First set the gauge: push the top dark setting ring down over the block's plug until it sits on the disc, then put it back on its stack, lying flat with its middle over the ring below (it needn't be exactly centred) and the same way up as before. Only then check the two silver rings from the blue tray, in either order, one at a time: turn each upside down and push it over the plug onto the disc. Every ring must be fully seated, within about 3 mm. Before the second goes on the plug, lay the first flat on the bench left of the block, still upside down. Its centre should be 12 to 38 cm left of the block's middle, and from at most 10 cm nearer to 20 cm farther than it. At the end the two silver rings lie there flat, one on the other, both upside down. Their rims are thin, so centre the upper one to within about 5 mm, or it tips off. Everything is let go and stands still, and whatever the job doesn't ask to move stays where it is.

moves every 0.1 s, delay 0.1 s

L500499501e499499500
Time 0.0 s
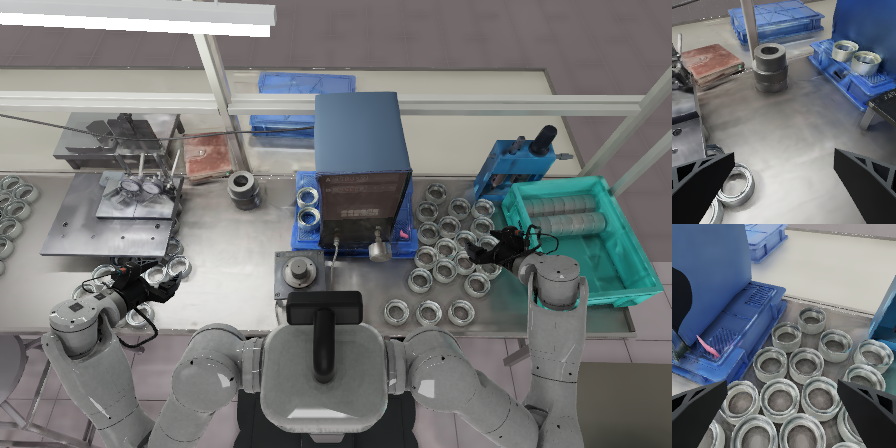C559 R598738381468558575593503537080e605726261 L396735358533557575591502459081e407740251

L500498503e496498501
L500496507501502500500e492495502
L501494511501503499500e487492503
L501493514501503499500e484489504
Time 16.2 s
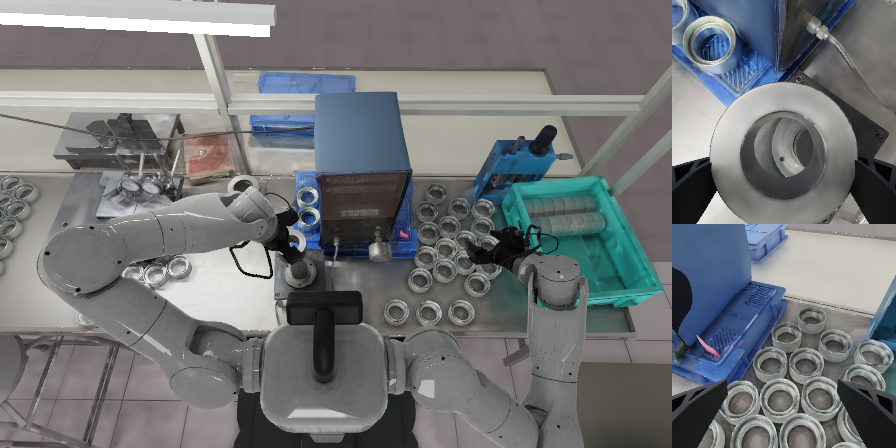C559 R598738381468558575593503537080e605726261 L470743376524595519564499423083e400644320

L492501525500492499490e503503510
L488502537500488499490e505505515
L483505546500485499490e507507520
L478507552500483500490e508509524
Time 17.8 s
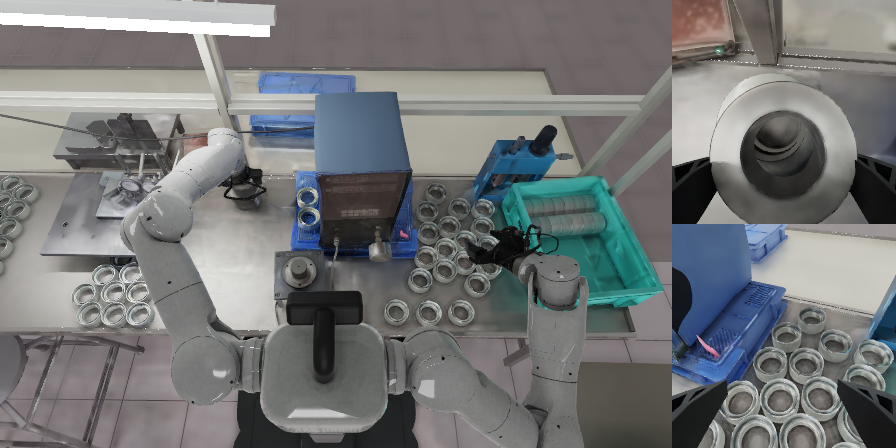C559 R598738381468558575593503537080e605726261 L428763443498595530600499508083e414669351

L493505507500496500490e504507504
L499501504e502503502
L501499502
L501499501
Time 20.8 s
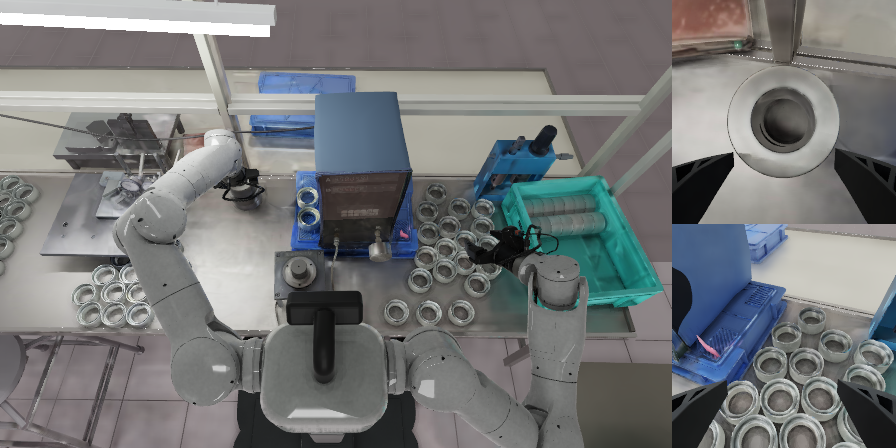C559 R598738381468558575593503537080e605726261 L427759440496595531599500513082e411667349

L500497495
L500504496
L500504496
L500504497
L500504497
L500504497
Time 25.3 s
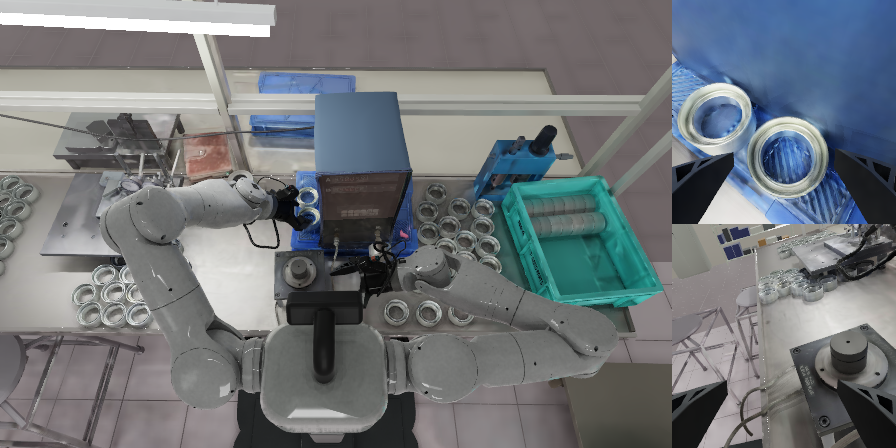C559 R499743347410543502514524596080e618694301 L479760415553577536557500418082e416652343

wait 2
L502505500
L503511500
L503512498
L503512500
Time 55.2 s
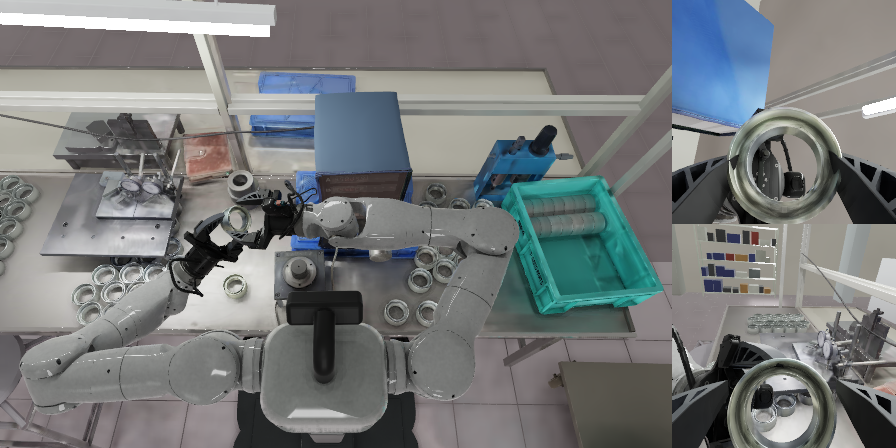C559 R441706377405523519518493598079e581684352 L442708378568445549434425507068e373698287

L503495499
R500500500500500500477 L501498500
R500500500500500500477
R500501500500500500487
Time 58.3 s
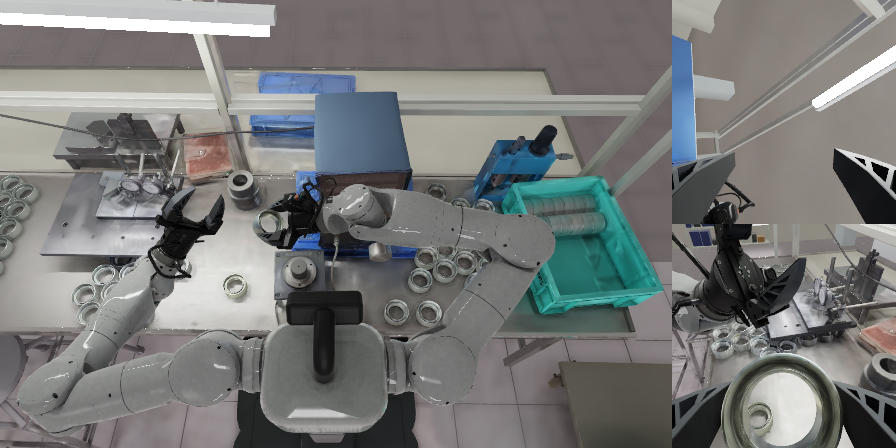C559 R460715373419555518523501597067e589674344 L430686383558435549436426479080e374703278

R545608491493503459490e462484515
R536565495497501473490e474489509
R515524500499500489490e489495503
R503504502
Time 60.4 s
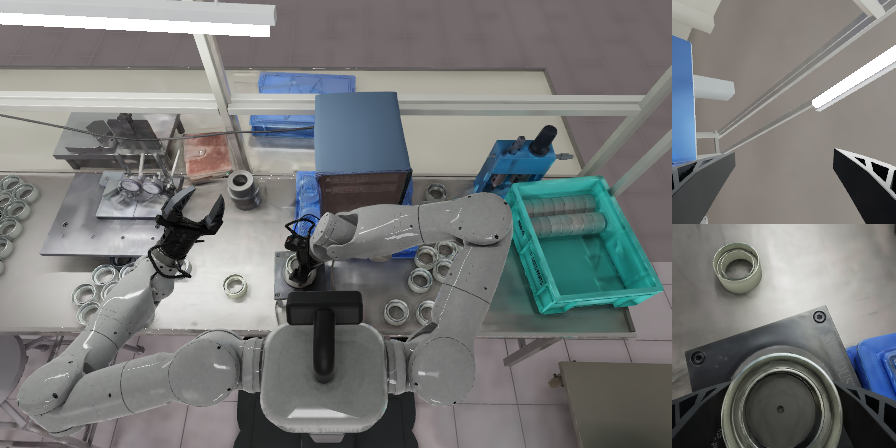C559 R475760370455588512526500596067e574670351 L430686383558435549436426479080e374703278

R501506499
R500507500
R500507499
R500505500
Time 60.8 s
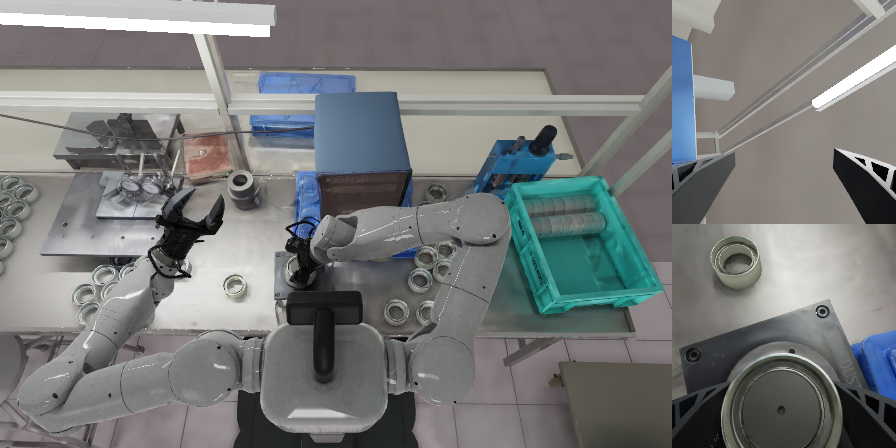C559 R475762370455588512526500596067e574671352 L430686383558435549436426479080e374703278

R500504500
R500505500
R500504500
R500504500
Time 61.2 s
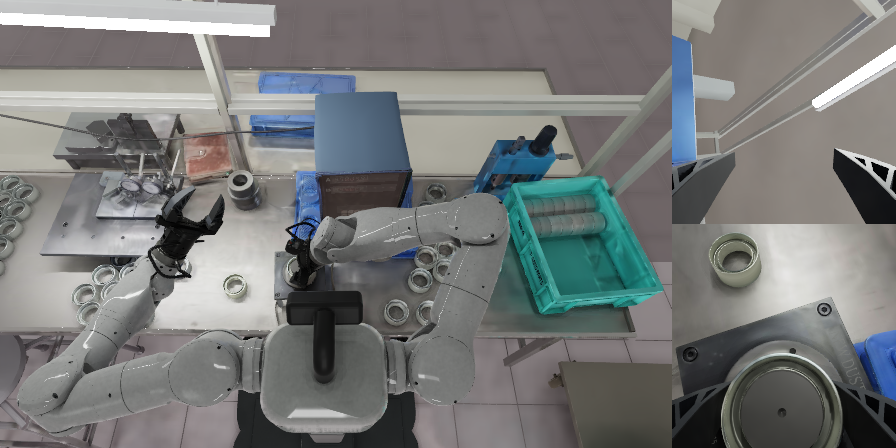C559 R475763369455588512526500596067e574672353 L430686383558435549436426479080e374703278

R500504500
R501505500
R502505499
R502506499
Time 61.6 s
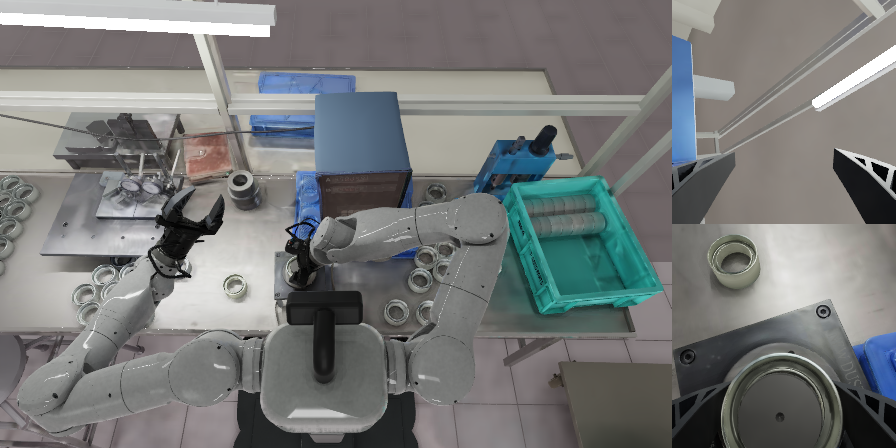C559 R474764370454588513526500596067e573672353 L430686383558435549436426479080e374703278

R502507499
R502508499
R500500500500500500490
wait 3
R500500500
R500499500
R500491500
R500483500
R499473500
R499469500
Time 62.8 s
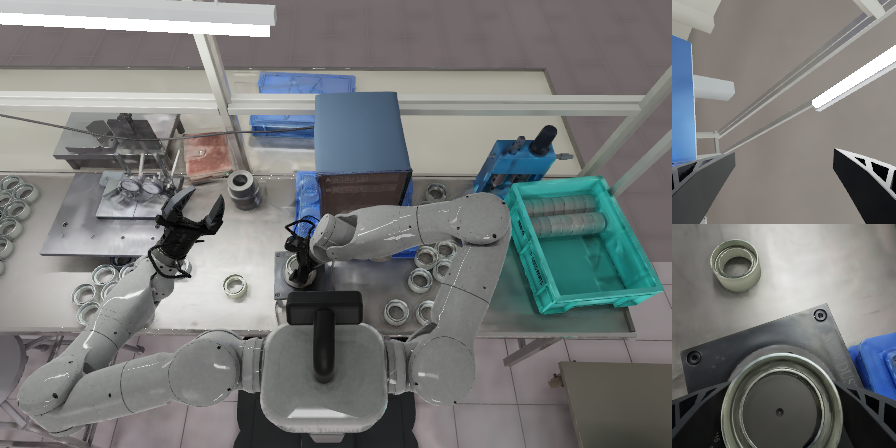C559 R475759370455588512526500596067e574670352 L430686383558435549436426479080e374703278

R490472501
R482477500
R474479500
R469479500e472482500
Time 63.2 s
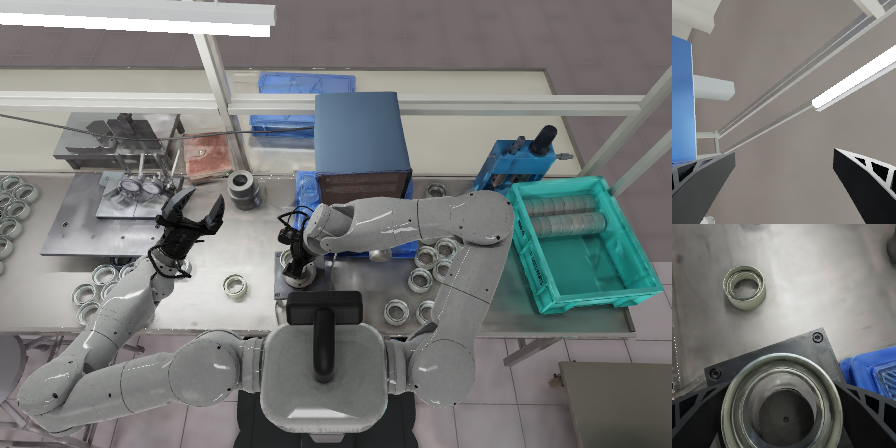C559 R470749370455588512527500596067e572664350 L430686383558435549436426479080e374703278

R480487500e481486499
R494496501
hold
hold
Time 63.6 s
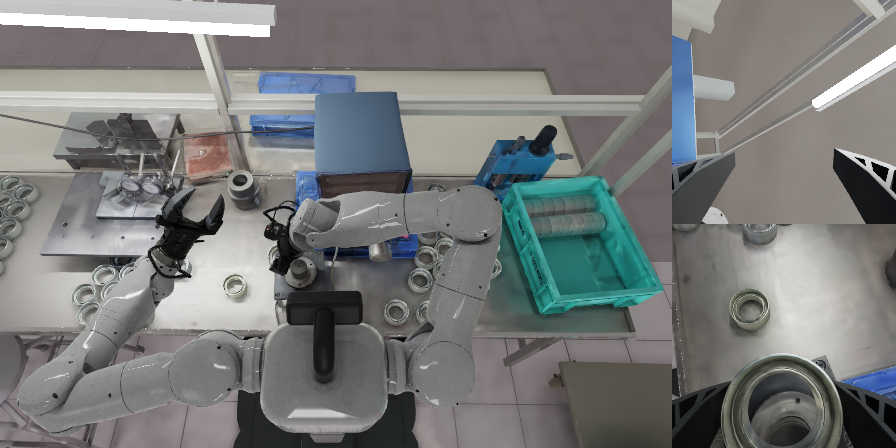C559 R464745370454588513526500596067e565661351 L430686383558435549436426479080e374703278

hold
R496504501e495503503
R483515505500497499490e482512510
R466529507500495498490e464526518
R451541503500494499490e450538520
R441547495500492500490e443547516
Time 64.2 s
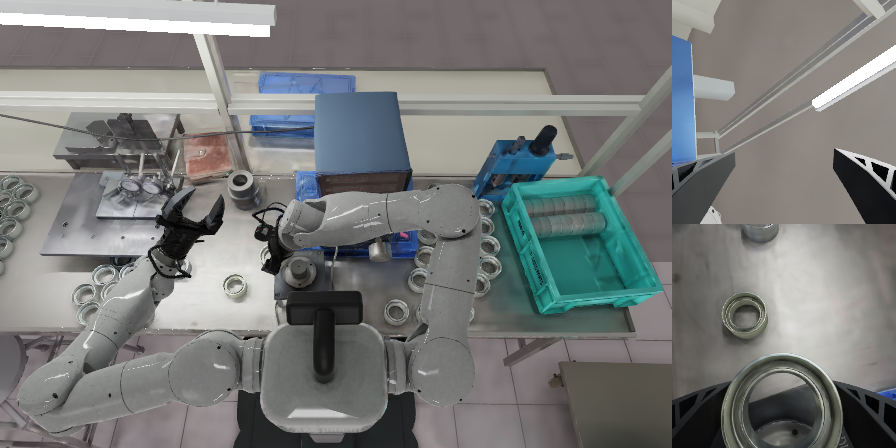C559 R454753373455589511522498598067e555668355 L430686383558435549436426479080e374703278

R438548486499492500490e441551509
R441542479498493501490e446548501
R451532477498495502490e457539496
R469519483499497501490e473524495
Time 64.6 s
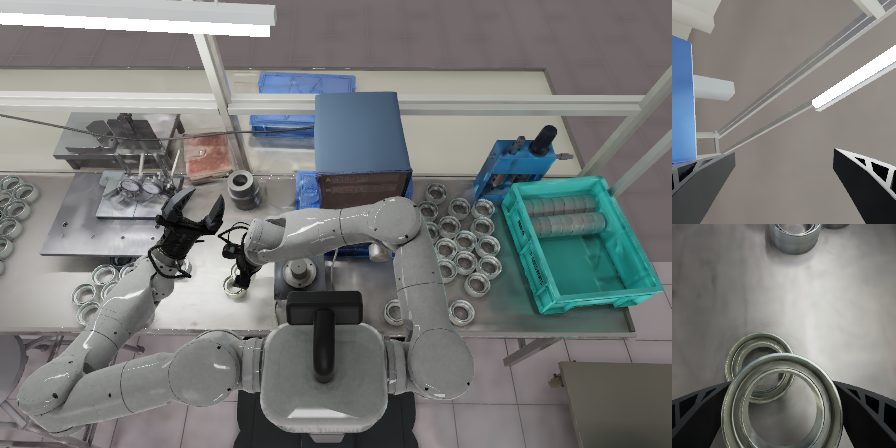C559 R431772369454589506511499599067e535686360 L430686383558435549436426479080e374703278

R487506492e489510497
R496500499
R498499500
hold
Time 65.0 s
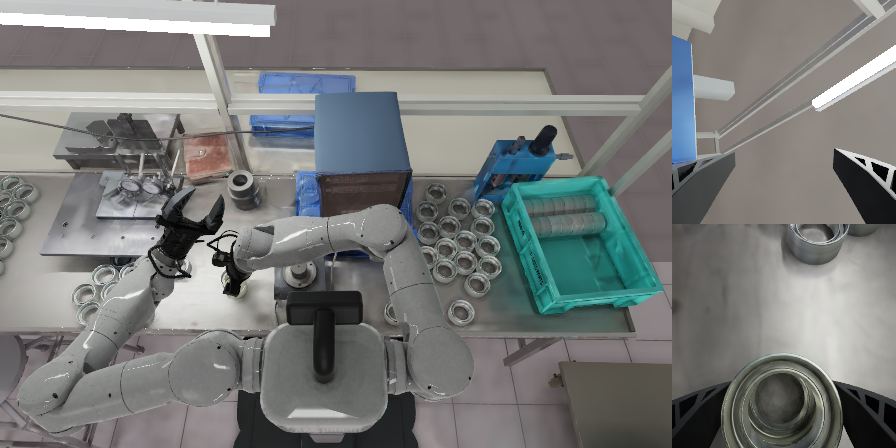C559 R425775367454589505509499600067e529692359 L430686383558435549436426479080e374703278

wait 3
R498503499
R497506499
R498507499
R500506500
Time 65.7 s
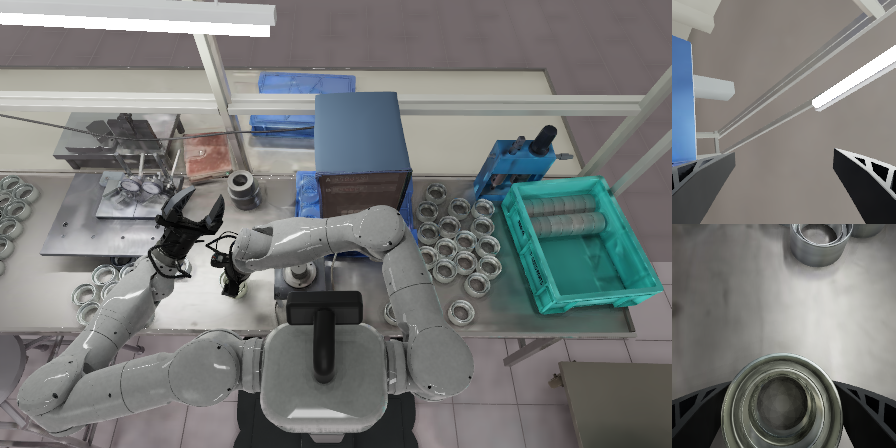C559 R424776366453588505509500600067e528692359 L430686383558435549436426479080e374703278

R501505501
R501504501e498495499
R501503500e497494499
R501502501
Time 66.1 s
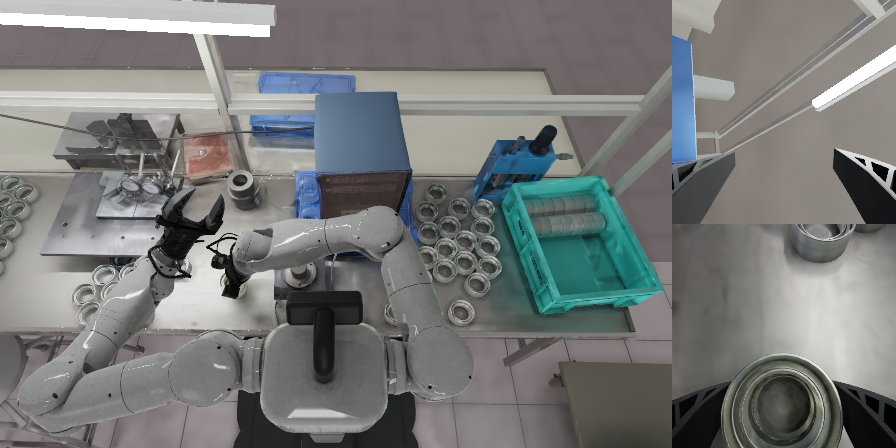C559 R424778366453588505509500600067e527692358 L430686383558435549436426479080e374703278

R501502501
hold
R500501500500500500514
R500501500500500500513
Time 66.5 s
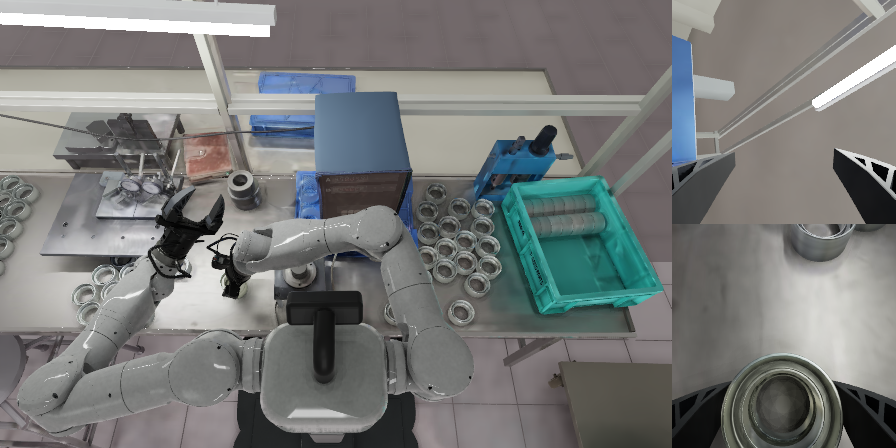C559 R424778366453588505509500600069e527692358 L430686383558435549436426479080e374703278

R501501501500500500509
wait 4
R500497500
R500495500
R500488499
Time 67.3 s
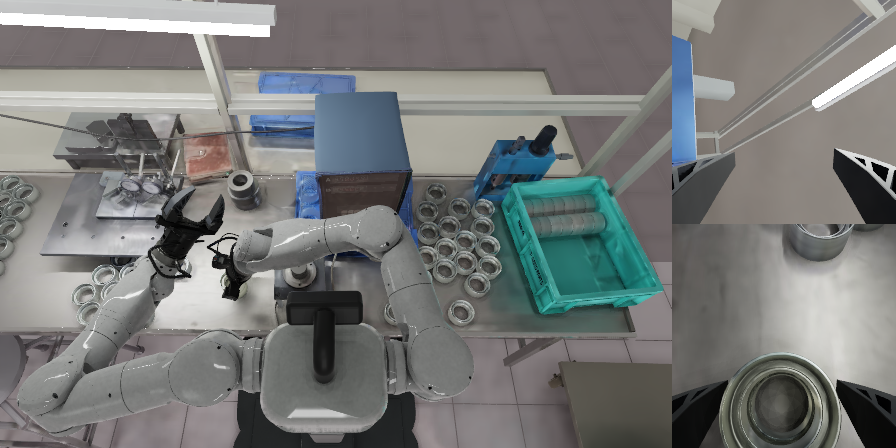C559 R424778366453588505509500600078e527691358 L430686383558435549436426479080e374703278

R499482499
R502476500
R505475500
R511477501e511476500
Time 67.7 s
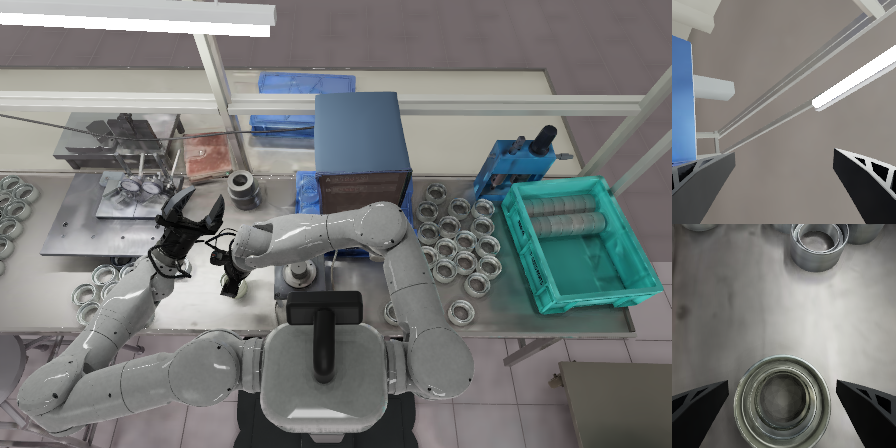C559 R425771366454588505509500600078e529687359 L430686383558435549436426479080e374703278

R516480501e515474500
R513490502
R504498500
hold
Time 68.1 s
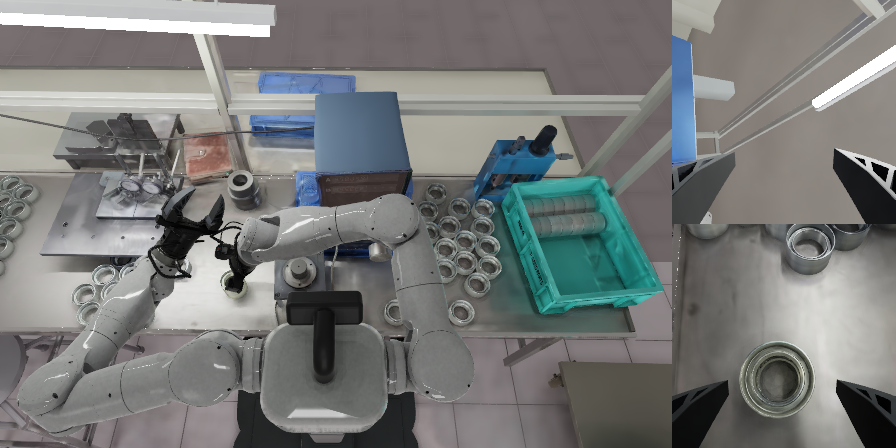C559 R430765366453588505509499600078e533680359 L430686383558435549436426479080e374703278

hold
hold
hold
hold
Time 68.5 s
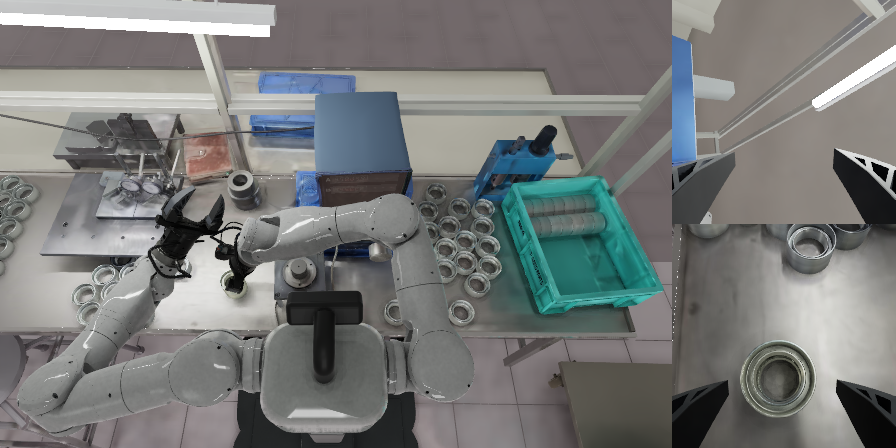C559 R430765366453588505509500600078e533680359 L430686383558435549436426479080e374703278

hold
hold
hold
hold
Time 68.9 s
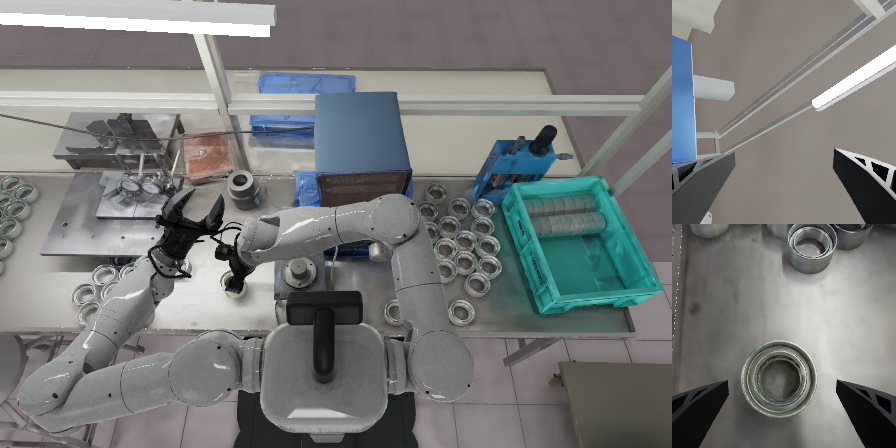C559 R430765366453588505509500600078e533680359 L430686383558435549436426479080e374703278

hold
hold
hold
hold
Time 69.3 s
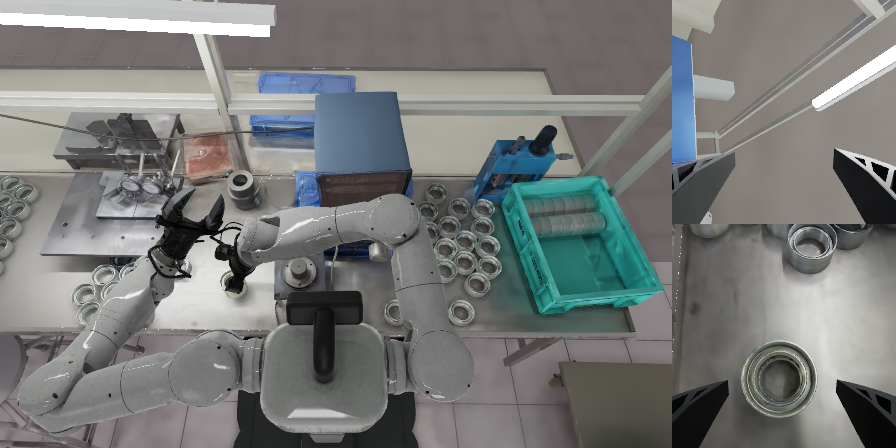C559 R430765366453588505509500600078e533680359 L430686383558435549436426479080e374703278

done
